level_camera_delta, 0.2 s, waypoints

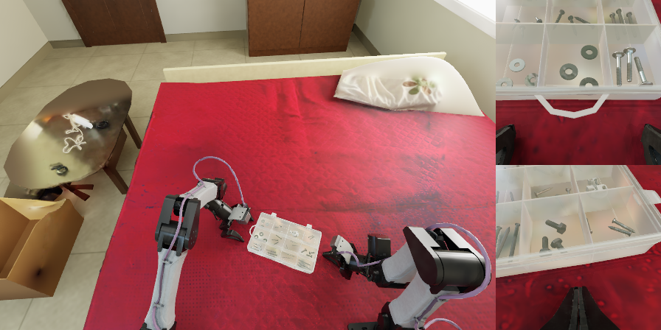R 249 893 327, -73 53 43, 52 2 85, 0. L -36 892 431, 71 62 -33, -39 -4 -92, 89. Camera 907, -2 76 64, 100 3 0

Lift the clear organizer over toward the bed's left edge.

R500499500501500500500 L501501507505502503501
